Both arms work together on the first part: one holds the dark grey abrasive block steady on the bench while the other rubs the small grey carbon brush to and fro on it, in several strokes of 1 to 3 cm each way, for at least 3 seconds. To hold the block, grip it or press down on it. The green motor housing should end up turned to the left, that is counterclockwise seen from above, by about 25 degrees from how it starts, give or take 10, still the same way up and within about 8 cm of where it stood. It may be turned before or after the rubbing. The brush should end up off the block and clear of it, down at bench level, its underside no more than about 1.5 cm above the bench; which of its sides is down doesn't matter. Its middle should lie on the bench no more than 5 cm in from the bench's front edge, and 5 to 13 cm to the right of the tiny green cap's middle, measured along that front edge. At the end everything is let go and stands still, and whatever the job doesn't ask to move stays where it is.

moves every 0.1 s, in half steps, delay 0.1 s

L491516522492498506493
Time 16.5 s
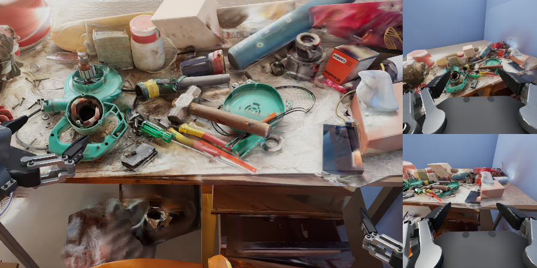C550 R581647333495527596600499505101e629657186 L447609344535529589593498464101e381618204

L482532543481496511493
L464552576469490518482e480304571
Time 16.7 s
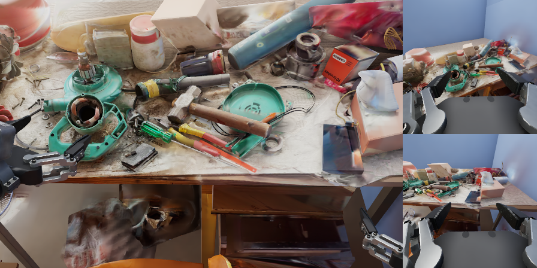C550 R581647333495527596600499505101e629657186 L446612347533536587594499465095e379608208

L452566597463488524485
L448578609458488530477
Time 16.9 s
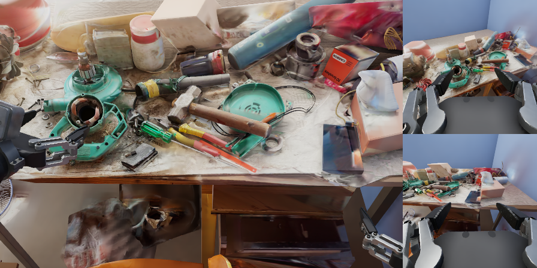C550 R581647333495527596600499505101e629657186 L443617356527549583595501468083e380587217

L442584611454486529484e600274646
L442582611454486529476e633318660
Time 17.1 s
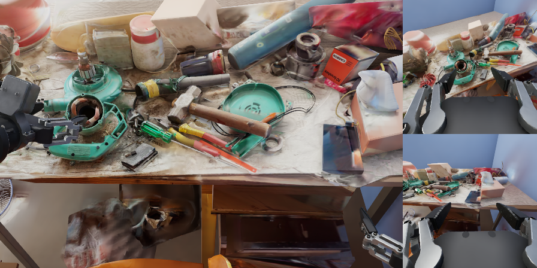C550 R581647333495527596600499505101e629657186 L440625367520565574596504471070e388564232

L432576612458486532483
L438578607464488526481
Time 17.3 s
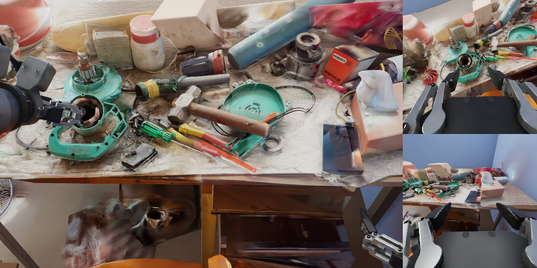C550 R581647333495527596600499505101e629657186 L434633377509577563596510474056e402552247

L452578601471490520489e636500644
L470564572485492511493e601510600
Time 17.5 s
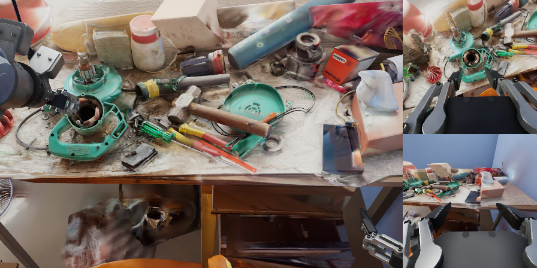C550 R581647333495527596600499505101e629657186 L431640387503584553596513475047e414550261

L475548549498496508500
L481530519
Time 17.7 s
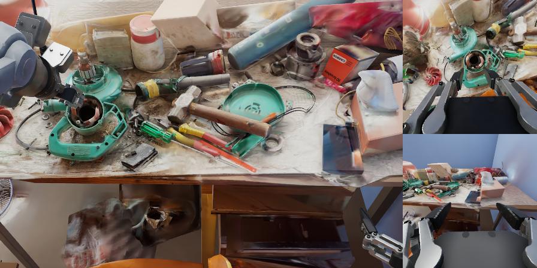C550 R581647333495527596600499505101e629657186 L429645392499585553596516476045e421551268

L494512506
hold
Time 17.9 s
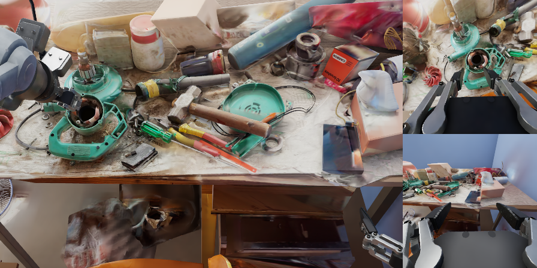C550 R581647333495527596600499505101e629657186 L428647393499585552596516477045e421553269

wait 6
L493518516
L488538529
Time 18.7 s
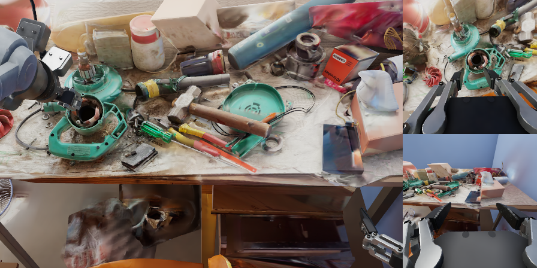C550 R581647333495527596600499505101e629657186 L428647394499585553596516476045e422554271

L484558535
L486562537e541544546
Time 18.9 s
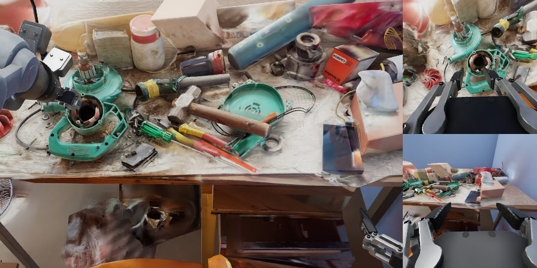C550 R581647333495527596600499505101e629657186 L426652398499585553596516476045e424557274

L490558535e544540543
L486554529
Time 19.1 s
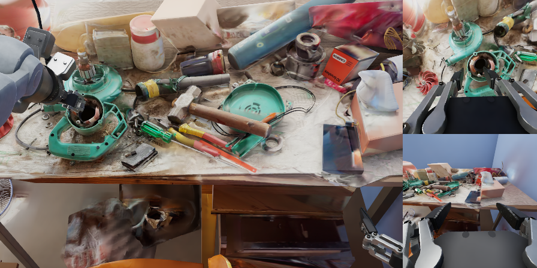C550 R581647333495527596600499505101e629657186 L426658402500585553596515476045e428562278

L489548525
L495544522
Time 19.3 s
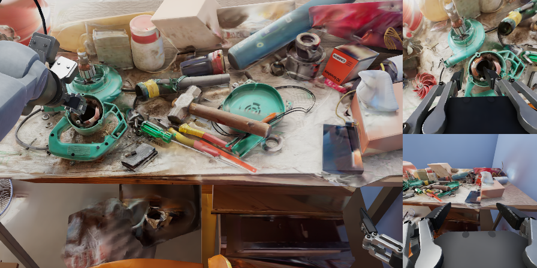C550 R581647333495527596600499505101e629657186 L425663404499585552596516476045e431566281

L501524514500498500460
L504508506500498498460
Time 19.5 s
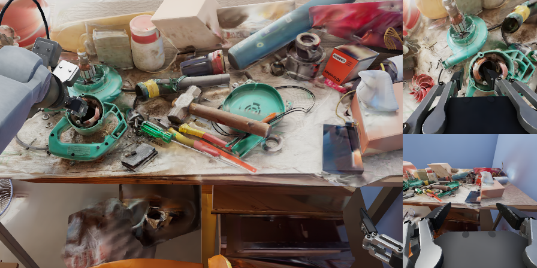C550 R581647333495527596600499505101e629657186 L425666406498585552596516477034e432569283

L504498506500500498466e520498507
L502500504500500500477e522498507
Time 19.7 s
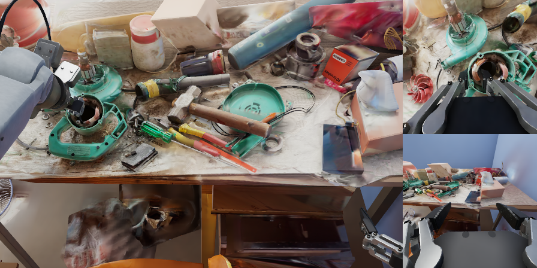C550 R581647333495527596600499505101e629657186 L425666406499585552596515477023e433569283

L500492504500500502477
L500484502500500500477
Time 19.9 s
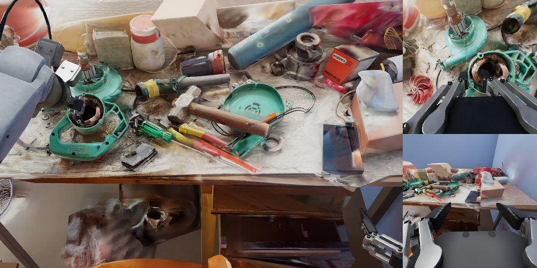C550 R581647333495527596600499505101e629657186 L425666406499585552596516477023e435569284

L496476502500494500490
L492468502502490500490
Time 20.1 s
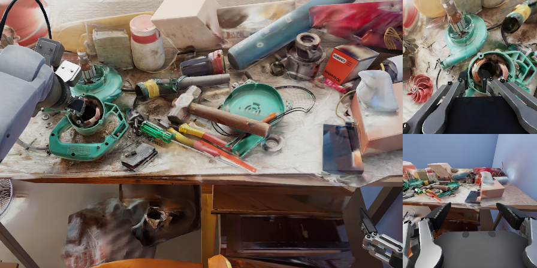C550 R581647333495527596600499505101e629657186 L425665405498586551596516478022e435568284

L490472501502480500490
L488482497502470498490e518478499
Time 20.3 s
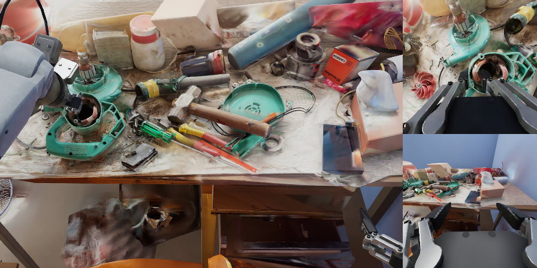C550 R581647333495527596600499505101e629657186 L423663405494586551598516485022e435567283

L486490493502466498490e520480501
L483490489502466502490
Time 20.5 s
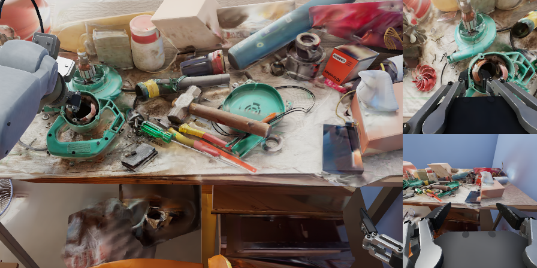C550 R581647333495527596600499505101e629657186 L423663404488586550599515498022e437565283

L481498489502470502490
L490504493502476500490
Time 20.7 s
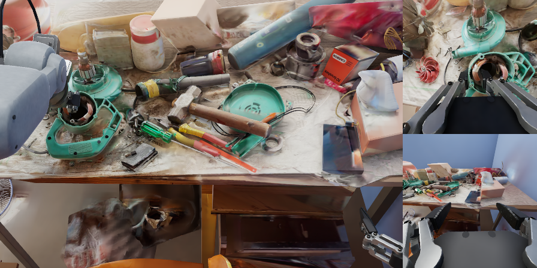C550 R581647333495527596600499505101e629657186 L419663402481585548598517510022e438565284

L502510498500488498490
L504512502500496498490e480518501
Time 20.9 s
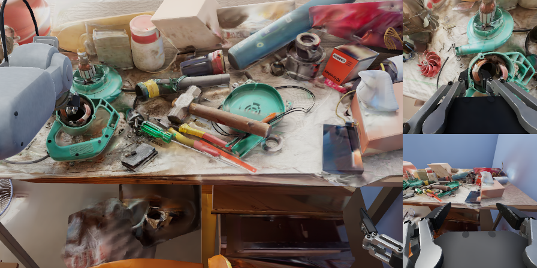C550 R581647333495527596600499505101e629657186 L420665401479586547598516515022e438565284

L500506504e476518497
L502504504
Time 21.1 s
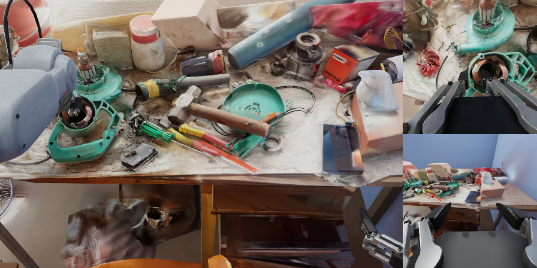C550 R581647333495527596600499505101e629657186 L420665402478586547597516515022e436567284

L502502502502498498520
L502502502502498500520
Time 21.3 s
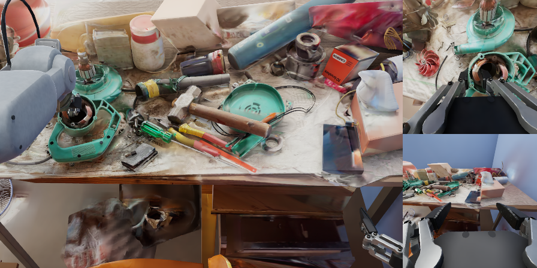C550 R581647333495527596600499505101e629657186 L420665402478585548597516516023e435567284

L500504500500500500517
L500504498498500500506e490508497
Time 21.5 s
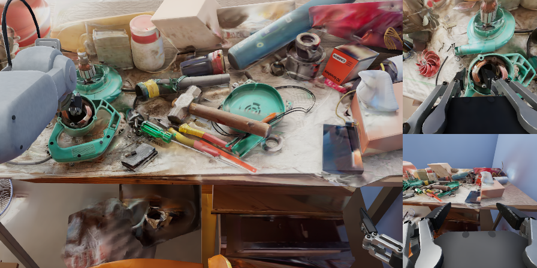C550 R581647333495527596600499505101e629657186 L419665403478585548597516516040e435568284

L502504496e490506497
hold
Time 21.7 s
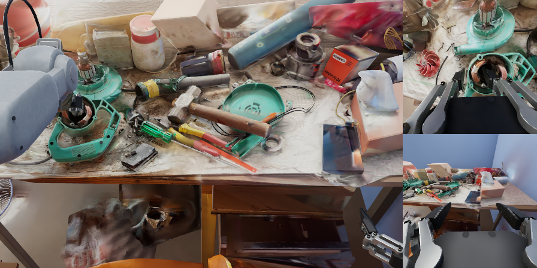C550 R581647333495527596600499505101e629657186 L420665403478585548597516516041e435568284

hold
hold
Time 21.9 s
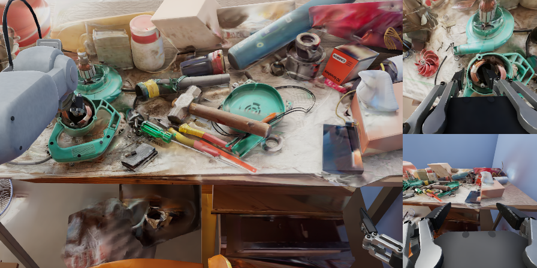C550 R581647333495527596600499505101e629657186 L420665402478585548597516516041e435568284

hold
hold
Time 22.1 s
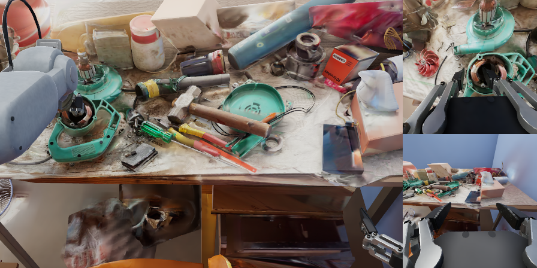C550 R581647333495527596600499505101e629657186 L420665402478585548597516516041e434568284

hold
hold
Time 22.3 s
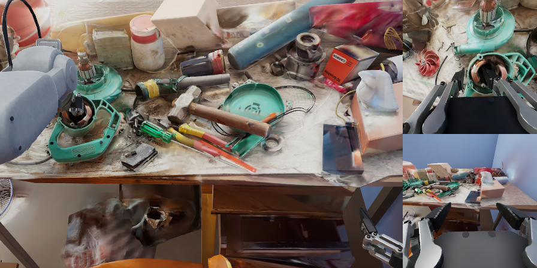C550 R581647333495527596600499505101e629657186 L420665402478585548597516516041e434568283

R475502509498496500493 L505486490
R451504515496490500493 L507470482
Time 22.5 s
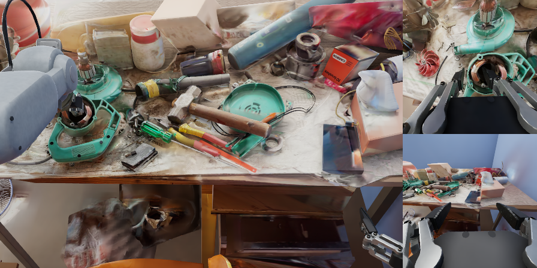C550 R579647334494528596600498506099e628658187 L420665401478585547597516516041e434567283

R414506527494484498481e514492575 L516442473
R390510538492478498484e512490599 L520428465
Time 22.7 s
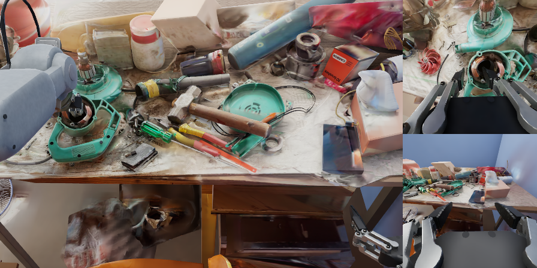C550 R571648336490530595599499511091e629658194 L421660399478585547597516516041e432562280

R369510545492474496474 L532442466504514496500
R363512546492474498482 L538464468504526492500e453458453
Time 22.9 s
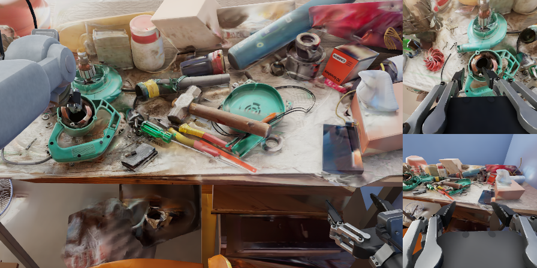C550 R559650340482533593598497520076e627659205 L424653396480585550598515513041e429557276

R357510546492472498473e471496623 L540492466505536488494e446474455
R361512548490472495481e485468629 L548502475507546486494
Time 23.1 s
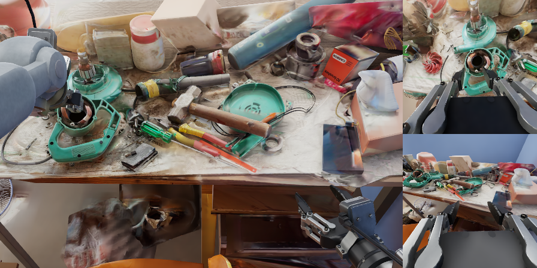C550 R543651344472536589595498531061e624659217 L428652393490584553599512500040e424554272

R365510550492474494473 L548512473507548486491
R363512550492474496482 L544514474507546486494
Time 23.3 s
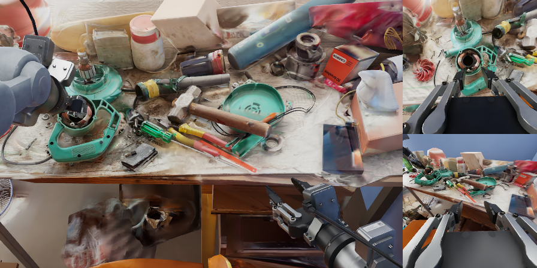C550 R529652349465539585592497539046e622656229 L432653391504583556598507482035e419554268

R361516548490474495473e461450622 L544514474507548486492
R365514550490474495481e453442620 L543512476509548486495
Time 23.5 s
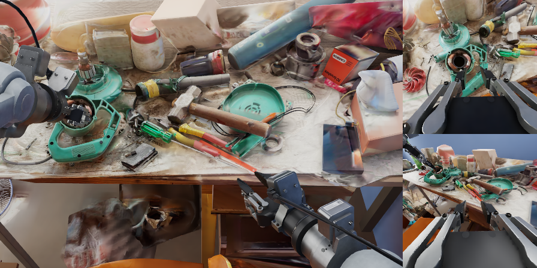C550 R514654353457543579587499549031e617652241 L437654388519581556593503464030e415555266

R369516553490474493476 L539516476509548486493
R373522557490474493484 L537520478507548486495
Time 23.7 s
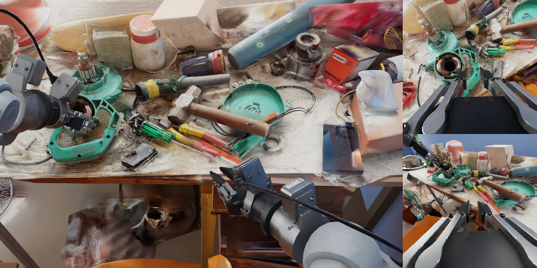C550 R500655358449546573582499557015e611647252 L443656386533577554585500447027e413557266

R388534570494482496484e427444588 L535524480507546488493
R409544581496494498493e428446576 L535526482509546488495
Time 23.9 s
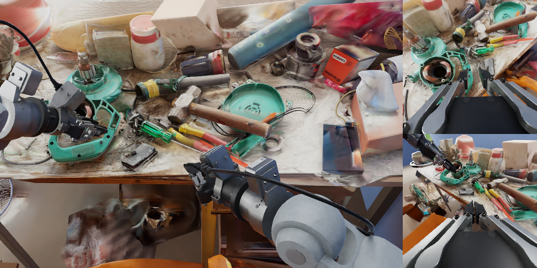C550 R487657364444547568577500564000e603642261 L446658384546574549574498433023e412562267

R429556582 L541536480507542488500
R437558581 L539546482507538490500
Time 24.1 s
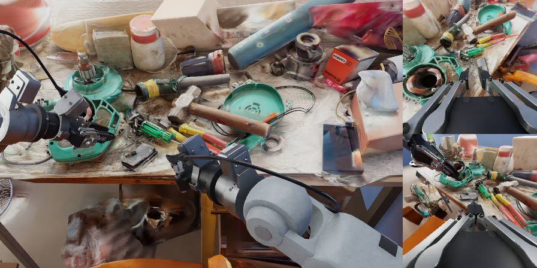C550 R478661371443548566576501565000e595638267 L450661382557570542562497422020e413567270

R460548564 L535538486504528494500
R477536547e464462530 L522528493502518496500
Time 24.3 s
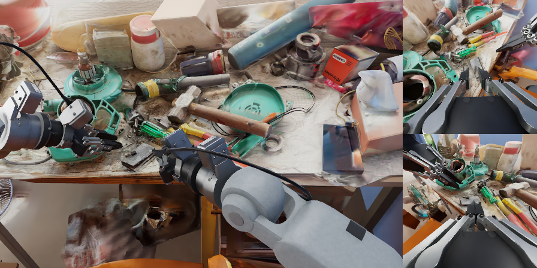C550 R472666378443549566576501565000e589636271 L454666380563568537553496415020e414572273

R493518526e489466521 L512510499502510498500
R503508512 L504504502
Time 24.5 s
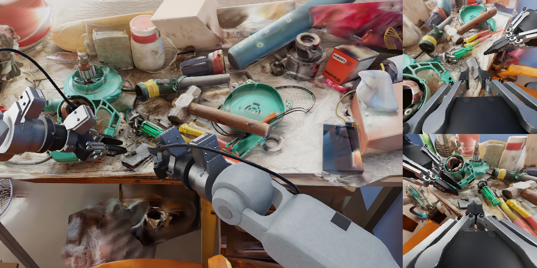C550 R471668381444549567577501564000e586633273 L455668379565568535550496413020e414574274

R502500504
R500500500 L504498500
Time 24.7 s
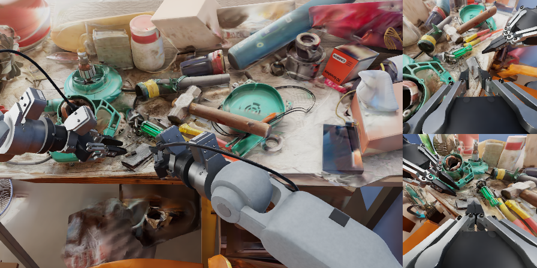C550 R472669381444549567577500564000e586632273 L455668380565568535550497413020e415574275

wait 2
R491512514 L510508507
R484526527 L517518511
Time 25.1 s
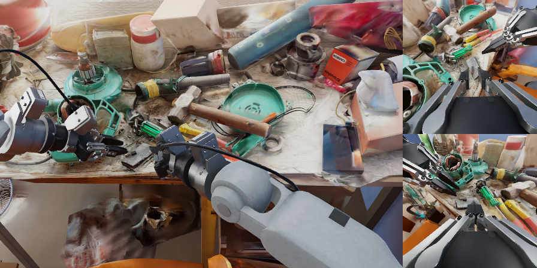C550 R471669382444549567577500564000e584632274 L456668380565568535549497413020e415575275

R486534529 L521524511
R494534530e473482513 L517524513500502500500
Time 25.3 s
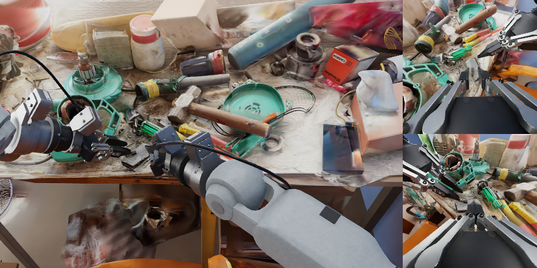C550 R469672385444549567577500564000e581632275 L458671381565568534549496413020e417577277

R499526518e485482511 L509518511
R503520510 L504516506
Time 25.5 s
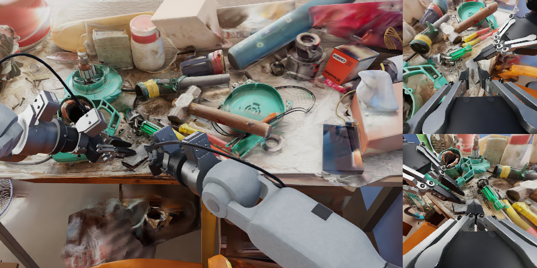C550 R468675387444549567577500564000e579630276 L460673382566568533548497412020e418578278

R502518502 L500512502
R500518500 L500514502
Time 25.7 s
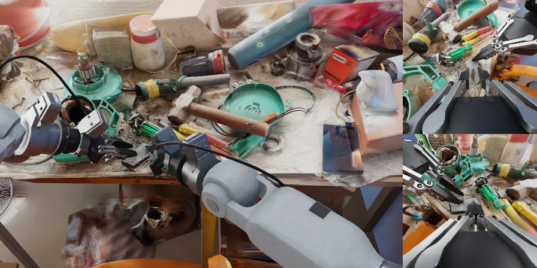C550 R468676387444549567577500564000e579630276 L460674382566568533548496412020e419580279

R500514498 L500508502502500500489
R502508498 L500502502502500500489
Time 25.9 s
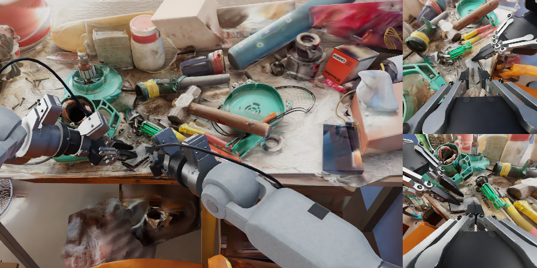C550 R468677387444549567577500564000e579630276 L460675382566568534548497412016e419580279

R502508498 L498500502500500500492
R502508498
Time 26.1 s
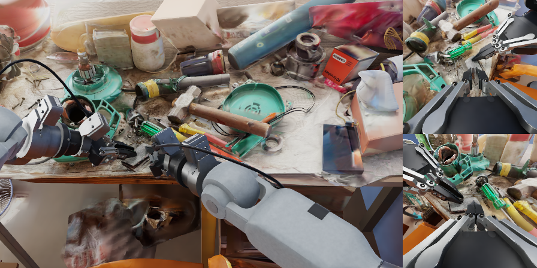C550 R468677387444549567577500564000e579630276 L460675382566567534548497412008e419580279

R502508498
R502508498
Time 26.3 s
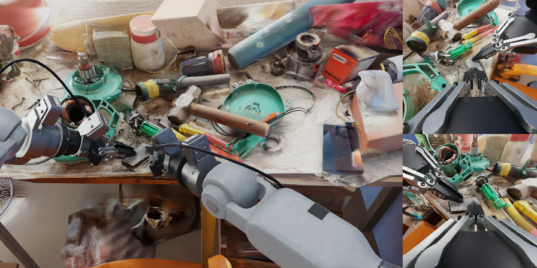C550 R468677387444549567577500564000e579630276 L459675382566568534548497412007e419581279

R502508498
R502506498
R500506498
R500506498
R502506498
R502506498
R500506498
R500506498
R500506498
R502506498
R502506498
R500506498
R500506498
R500506498
R502506498
R502506498 L500500500500500500493
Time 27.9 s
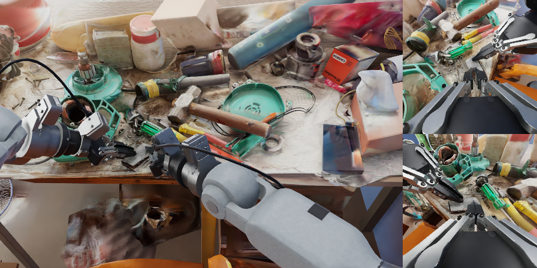C550 R468677387444549567577500564000e579630276 L460675382566568534548497412007e419581279

R500506498 L500500500500500500493
R500506498 L500500500500500500495
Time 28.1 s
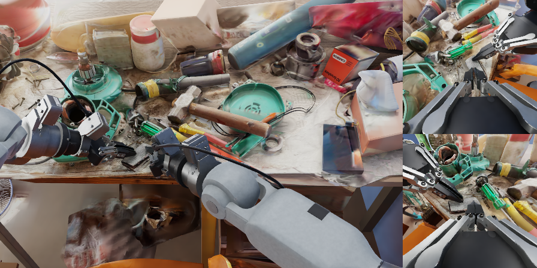C550 R468677387444549567577500564000e579630276 L460675382566568534548497412005e419581279

R502506498 L500500500500500500495
R502506498 L500500500500500500495
R500506498 L508502492
R500506498 L515504485
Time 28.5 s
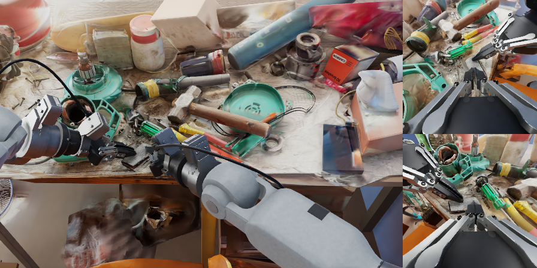C550 R468677387444549567577500564000e579630276 L460675382566567534548497412005e419580279

R502506498 L517504477
R502506498 L513504475
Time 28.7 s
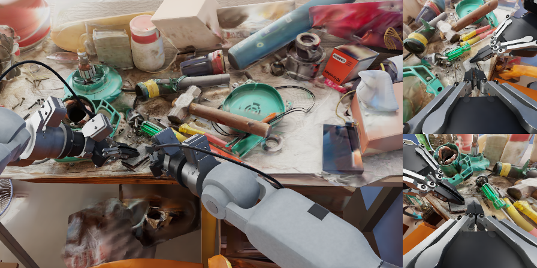C550 R468677387444549567577500564000e579630276 L462675381566567534548497412005e418578278

R500506498 L505504486
R500506498 L494504500
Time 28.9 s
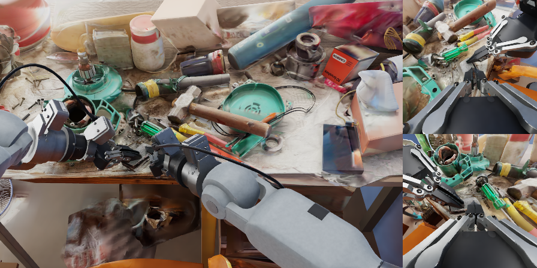C550 R468677387444549567577500564000e579630276 L463675379566567534548497412005e418578278

R502506498 L483504509
R502506498 L479504517
